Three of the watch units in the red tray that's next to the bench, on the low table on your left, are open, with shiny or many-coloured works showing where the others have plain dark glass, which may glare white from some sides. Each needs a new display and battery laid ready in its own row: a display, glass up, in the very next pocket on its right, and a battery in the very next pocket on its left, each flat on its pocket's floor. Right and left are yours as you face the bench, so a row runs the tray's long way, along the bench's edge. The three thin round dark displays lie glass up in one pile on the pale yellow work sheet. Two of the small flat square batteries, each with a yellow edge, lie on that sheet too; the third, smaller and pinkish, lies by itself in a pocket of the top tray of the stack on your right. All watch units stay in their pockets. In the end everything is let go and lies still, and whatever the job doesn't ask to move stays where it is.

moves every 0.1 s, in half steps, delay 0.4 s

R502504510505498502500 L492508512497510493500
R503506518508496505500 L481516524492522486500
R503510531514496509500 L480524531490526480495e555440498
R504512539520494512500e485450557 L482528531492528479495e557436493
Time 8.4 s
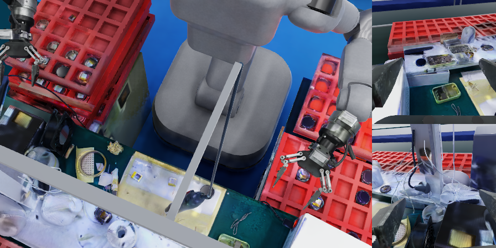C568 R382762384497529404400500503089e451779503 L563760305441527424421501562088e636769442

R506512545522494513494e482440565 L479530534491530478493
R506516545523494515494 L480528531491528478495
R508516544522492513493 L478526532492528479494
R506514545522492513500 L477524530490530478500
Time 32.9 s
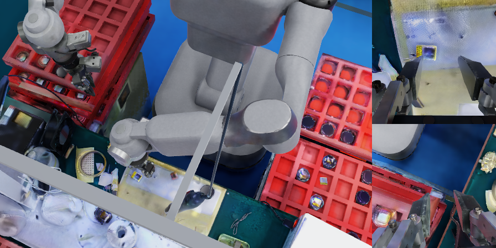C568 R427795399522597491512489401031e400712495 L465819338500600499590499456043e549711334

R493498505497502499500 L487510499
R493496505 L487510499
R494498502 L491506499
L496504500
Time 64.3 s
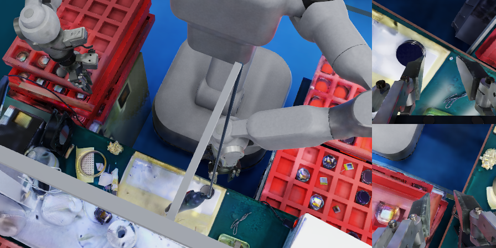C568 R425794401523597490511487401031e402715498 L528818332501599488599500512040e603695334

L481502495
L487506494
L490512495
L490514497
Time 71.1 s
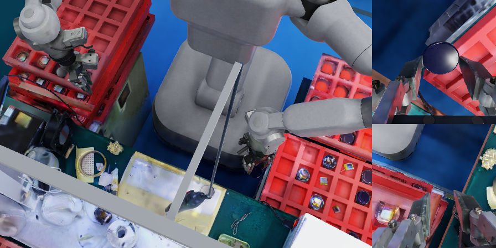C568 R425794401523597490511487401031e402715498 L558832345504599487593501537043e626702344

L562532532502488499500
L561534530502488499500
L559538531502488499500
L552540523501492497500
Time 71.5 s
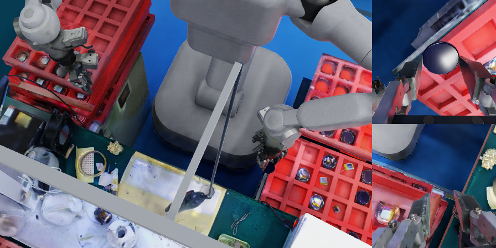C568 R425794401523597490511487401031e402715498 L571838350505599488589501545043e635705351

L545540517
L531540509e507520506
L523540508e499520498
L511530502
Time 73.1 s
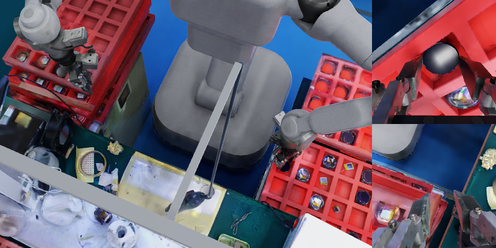C568 R425794401523597490511487401031e402715498 L588858357507599489585500552043e638713353

hold
hold
hold
hold
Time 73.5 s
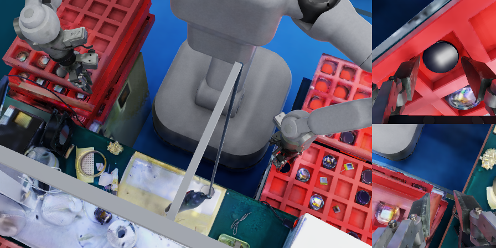C568 R425794401523597490511487401031e402715498 L588859357507599489585500552050e637714353

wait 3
L498482501
L495462504
L473438502501502502500
L455424496501506502500
L440434482499510503500
L435450480499512503500
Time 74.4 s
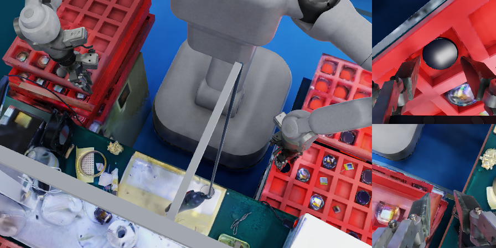C568 R425794401523597490511487401031e402715498 L588857356508599489585499552049e638712354

L423450474500516500500
L413446469500518500500
L406442461499518503500
L409444464499518503500e450482464
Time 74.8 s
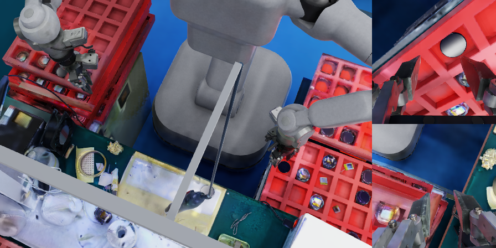C568 R425794401523597490511487401031e402715498 L579844354507599489588499548049e637706353

L418452465498516501500
L430460469498512501500
L440464472498512501500
L440466472498512501500
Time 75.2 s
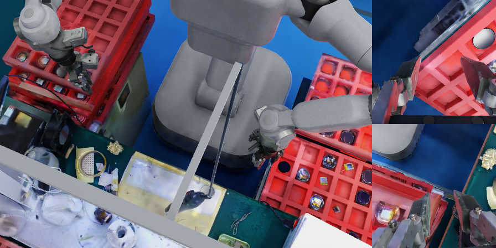C568 R425794401523597490511487401031e402715498 L562833348505599489593499536049e627702345

L437468471498512501500
L437470471498510501500
L437472469500510500500
L434474468500512500500
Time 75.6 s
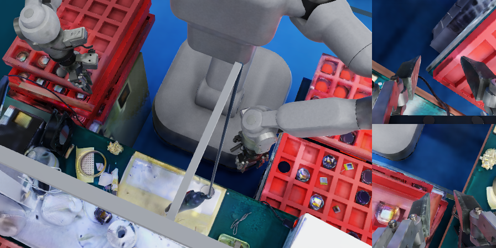C568 R425794401523597490511487401031e402715498 L550827344504599488596499529049e619700341

L437478464498510501500
L451484472498508501500
L461490476498506501500
L459496477500506500506
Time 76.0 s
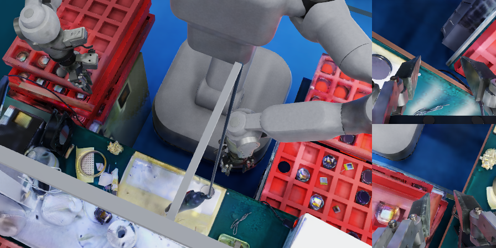C568 R425794401523597490511487401031e402715498 L536820338503599488598499520049e609697336

L459498477500508500506
L464500479500506500505
L471502485500504500500
L476502488500504500500
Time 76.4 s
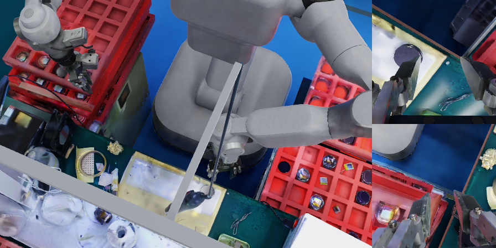C568 R425794401523597490511487401031e402715498 L528818333502599487599500515049e602696334

L487502494
L490506497
L491510499
L490510497
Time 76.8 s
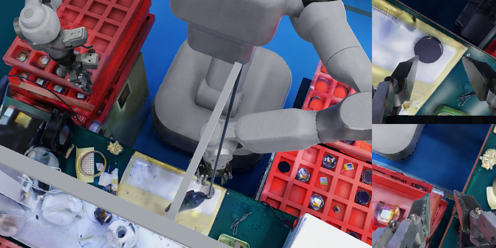C568 R425794401523597490511487401031e402715498 L520818329501599487599500510054e596696332

L490510495
L488512496
L491510499
L496506501
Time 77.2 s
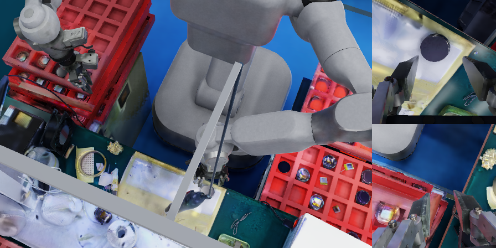C568 R425794401523597490511487401031e402715498 L519819328501599487599500510054e594697332

L499502503
L499502503
L499502503
hold
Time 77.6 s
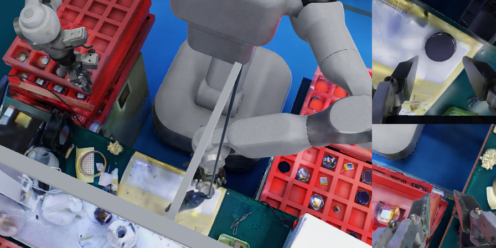C568 R425794401523597490511487401031e402715498 L517821326501599487599500510054e592698331

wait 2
L500512500
L500522500
L504520499
L505518496
L502516495
L503518497
L503516497
